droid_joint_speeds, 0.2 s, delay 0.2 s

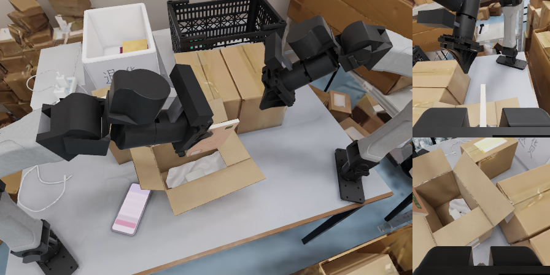R joints 1 79 90 -56 0 0, 142 -176 289, 29 65 -70, 91 -42 -1, 0. L joints -35 99 113 -40 -14 8, 45 8 360, 23 -87 -43, -96 -15 -23, 7. Camera -248 83 766, 56 -14 -81, -25 -97 0

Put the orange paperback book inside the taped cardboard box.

[0.00, 0.00, 0.00, 0.00, 0.00, 0.00, 1.00, 0.18, 0.02, 0.04, -0.18, 0.08, -0.15, 1.00]
